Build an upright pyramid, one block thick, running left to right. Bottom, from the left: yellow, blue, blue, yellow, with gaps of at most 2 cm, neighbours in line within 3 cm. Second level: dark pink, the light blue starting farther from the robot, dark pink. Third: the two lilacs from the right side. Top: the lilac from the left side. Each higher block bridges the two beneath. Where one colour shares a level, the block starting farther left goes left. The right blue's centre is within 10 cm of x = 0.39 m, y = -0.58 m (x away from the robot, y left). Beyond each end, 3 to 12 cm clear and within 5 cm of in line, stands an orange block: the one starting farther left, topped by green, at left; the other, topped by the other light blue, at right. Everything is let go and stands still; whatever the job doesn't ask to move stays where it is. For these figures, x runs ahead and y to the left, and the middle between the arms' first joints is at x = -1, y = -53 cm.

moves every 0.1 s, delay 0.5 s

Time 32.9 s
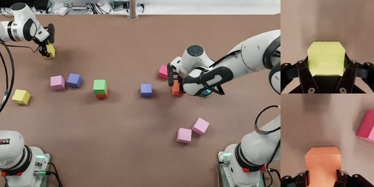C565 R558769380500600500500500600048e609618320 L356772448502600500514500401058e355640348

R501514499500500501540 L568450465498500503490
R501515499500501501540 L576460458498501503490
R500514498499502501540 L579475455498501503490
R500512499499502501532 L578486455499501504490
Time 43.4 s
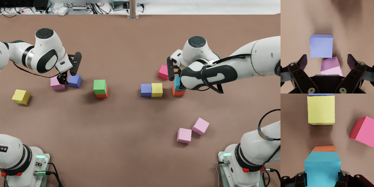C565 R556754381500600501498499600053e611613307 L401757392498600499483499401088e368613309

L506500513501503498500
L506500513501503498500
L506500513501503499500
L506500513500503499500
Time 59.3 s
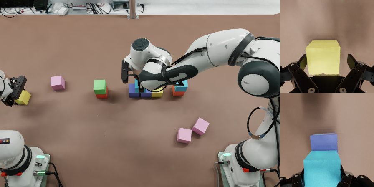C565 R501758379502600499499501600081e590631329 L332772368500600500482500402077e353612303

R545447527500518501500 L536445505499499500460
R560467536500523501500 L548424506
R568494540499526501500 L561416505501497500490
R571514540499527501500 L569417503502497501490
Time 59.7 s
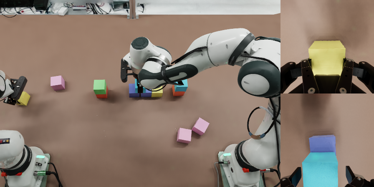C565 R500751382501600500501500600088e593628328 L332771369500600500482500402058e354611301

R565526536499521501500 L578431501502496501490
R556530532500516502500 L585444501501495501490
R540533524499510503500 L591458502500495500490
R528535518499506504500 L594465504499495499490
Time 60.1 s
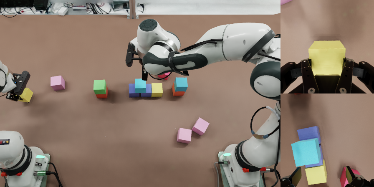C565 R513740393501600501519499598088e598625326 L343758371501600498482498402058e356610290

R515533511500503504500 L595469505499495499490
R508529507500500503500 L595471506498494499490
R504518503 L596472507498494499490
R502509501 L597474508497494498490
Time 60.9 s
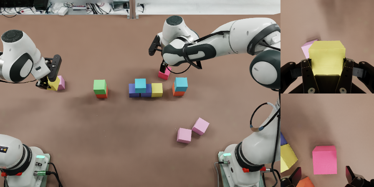C565 R537758409501600498541501591088e603628333 L394731373499600503488503401058e361610270

R502499502502498501500 L601484510495494499490
R502499502502498501500 L599490511496494500490
R502499502502498501500 L591514512497494502490
R502499502502498501500 L584536512497495502490
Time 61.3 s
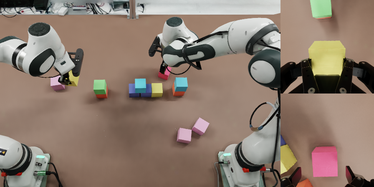C565 R537758409501600498541501591088e603628334 L422724375500600504492504400058e365610278

R503499501 L566563511497495502490
R503500499 L552581511497495502490
R502499497 L538590510498495502490
R501498497 L530591509499496502490
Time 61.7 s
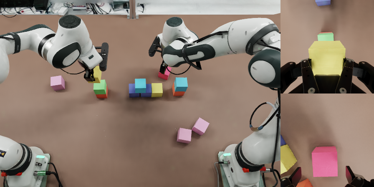C565 R537758409501600499541501591088e603628334 L453721376502600502496502400058e373612295

R501498497 L525580509500497502490
R502498497 L521569508501498502490
R502498498 L518551509502498502490
R502498498 L515539509502498502490
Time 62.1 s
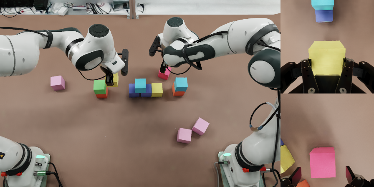C565 R537759410500600500540500591088e603628334 L466740376501600500499500400058e381617312

R502497497 L511522509503498502490
R502497497 L508510509503498502490
R502497497 L506503508503498502490
R502497497 L504500508503499503490
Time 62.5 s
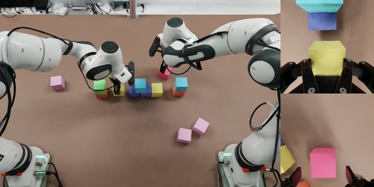C565 R537759410500600500540500592088e603628334 L471764376502600498500498400058e388626326

R502497497 L504500507503499503490
R502497497 L503501506503499503490
R501497497 L502502505503499503490
R501497498 L502502505503499503490
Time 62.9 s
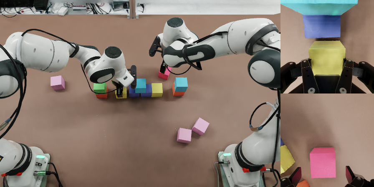C565 R537759410500600500540500592088e603628334 L473769377502600497501497400058e391631330

R501497498 L501502505503499503490
R500498499 L501502505503499503490
L501502505503498503490
L501502505503498503490
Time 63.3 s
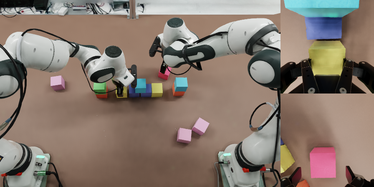C565 R538759409500600500539500592088e603628333 L474769377503600497501497400058e391631330

L501502505503499503490
L502502505503499503490
L502502505503499503490
L502502505503499503490
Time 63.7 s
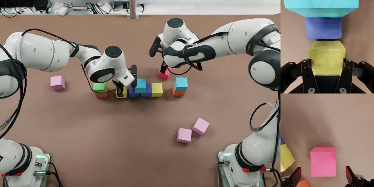C565 R538758409501600500539499592088e603628333 L474769377503600498501498400058e391631330

L501502505503499503490
L501502505503499503490
L502502504502499503490
L502502504
L501502504
L501502504
L501502504
R500513500 L502507505
R499526500 L504512505
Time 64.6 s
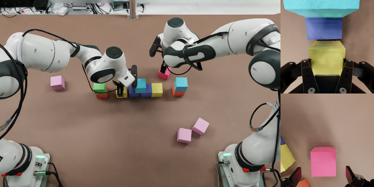C565 R538758409500600500540500592088e603628333 L474769377502600499501499400058e391631330

R498535501 L504514505
R496542503 L504515504
R495539505 L504513504501499501531
R495534507 L504511505501499501531
R496525508501499499460 L504507505501499501531
R495517509501499499460 L504504505502499501522
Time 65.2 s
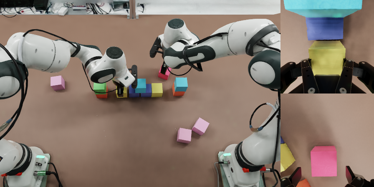C565 R538761408500600500540500592088e602629333 L474770378501600499501499400058e392631330

R495512510501499499460 L497484505502499501509
R495510510501500499460 L491464504
R493494504501499499460 L480440504
R491477499501499499460 L469419501
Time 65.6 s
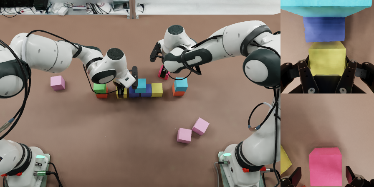C565 R538770407499600499540501592079e601631336 L474772378501600498501498400084e393632331

R486453490501491499460 L455410497
R483432481501484499460 L443410493
R476426465500475499490 L429423490
R473429453500469499490 L419436488
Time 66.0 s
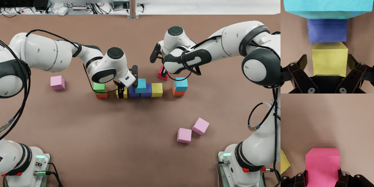C565 R538770407499600499539501592053e601630335 L474765380502600500502500400088e389628327

R470457442500472499490 L410456488
R469484437499478498490 L405471488
R475513447499487498490 L404485489
R480530459499493498490 L407493489
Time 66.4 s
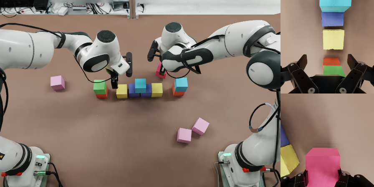C565 R532755404499600500526500596053e602626330 L464742382501600500502500400088e381619315

R486534478 L420496488
R489533491 L432497489
R491524501 L450496490
R492517506 L463496491
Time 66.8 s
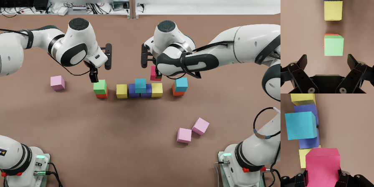C565 R521744385500600500501500600053e602620319 L438731382500600500501500400088e372611298

R493510509 L479496493
R493507509 L490496493
R492506509 L496496494
R492506508 L499496495
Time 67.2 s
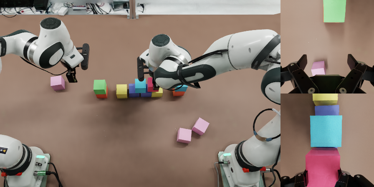C565 R519752377500600499497501600053e600620319 L414731381498600499502499400088e367610287

R492506508 L499495495
R492506508 L499495495
R492506508 L499495495
R492506508 L499495495
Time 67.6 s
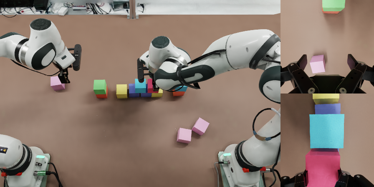C565 R519753377500600499497501600053e600621320 L410731381498600500502500400088e366609284

R492506507 L499495495
R492504505 L498496496
R494503504 L497497497
R496501502 L498498498
R498499501
R499498500
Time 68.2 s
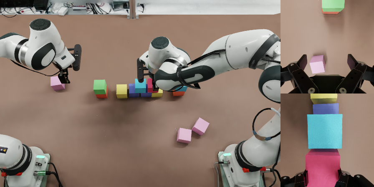C565 R519754378501600501498499600053e600621321 L411731380499600500502500400088e366609283

R500497499
R500497499
R500497499
R500497499
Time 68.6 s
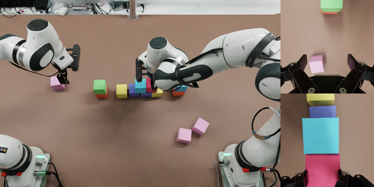C565 R517755379500600500498500600053e599623323 L410730379500600500502500400088e365609281

R500497499
R501498499
R501498499
R501498499
R501498499
R505499499
R510499499
R510499500
R510499499
R509499499
R508499498
R507502498
R507505499
R507508499
R506510499
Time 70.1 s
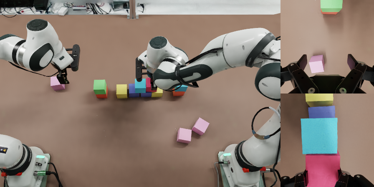C565 R517755380500600500499500600053e599623323 L410730379500600500502500400088e365609281

R505510499499500501535
R505510500500500501535
R505507500500500501535
R506505500500500500527
R507484500500500500515
R507464499
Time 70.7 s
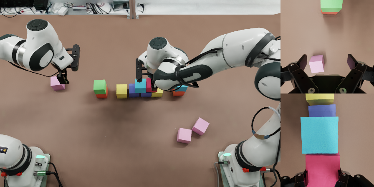C565 R518756380500600500498500600057e599623323 L410730379500600500502500400088e365609281

R523450485500504498500
R540442469499509496500
R559453451499514493500
R574469438500518491500
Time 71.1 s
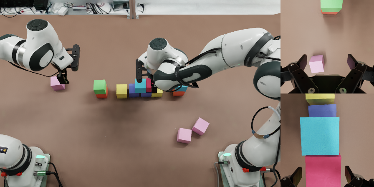C565 R518756380500600500498500600088e599622322 L410730379500600500502500400088e365609281

R582487431500522489500
R585498430499524488500
R584502432498526488500
R581503434498527489500
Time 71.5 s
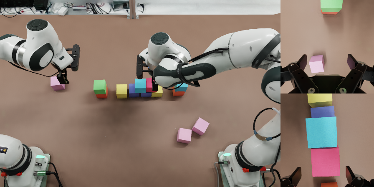C565 R522745376502600498506501600088e602618314 L410730379500600500502500400088e365609281

R578503435498525491500
R576503435498523492500
R572507437499519494500
R568510441500515496500
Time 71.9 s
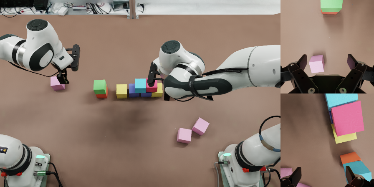C565 R543744357514599495528501596088e608611295 L410730379500600500502500400088e365609281

R557516451501509499500
R547521460501506501500
R532522474502503503500
R520523483502502504500
